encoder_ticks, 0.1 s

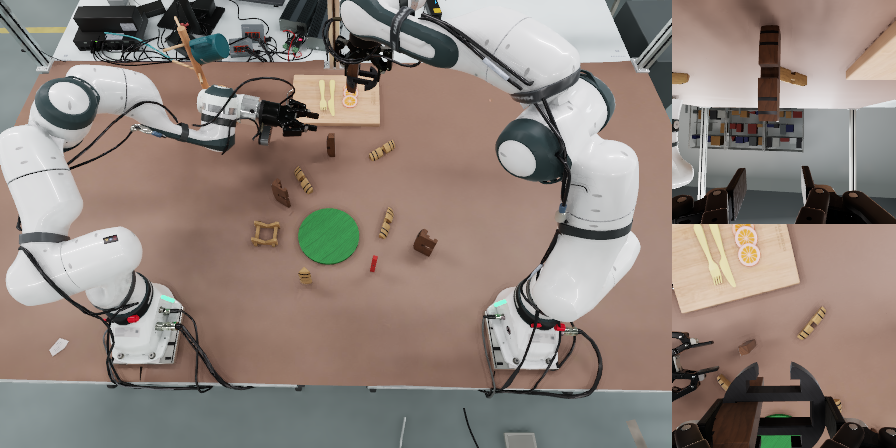R joints 40 27 0 -67 0 95 54, 530 -77 366, 0 0 -100, -24 -97 0, 84. L joints 23 61 -56 -104 -59 142 -46, 560 63 154, -7 -98 -17, 100 -7 -4, 50. Camera -281 -27 1123, 44 2 -90, 2 -100 -1
2500,2355,2049,1281,2047,3127,2665,84,2312,2741,1408,863,1378,3659,1521,50

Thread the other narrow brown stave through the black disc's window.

2500,2355,2049,1281,2047,3127,2665,44,2298,2727,1414,833,1366,3733,1548,50
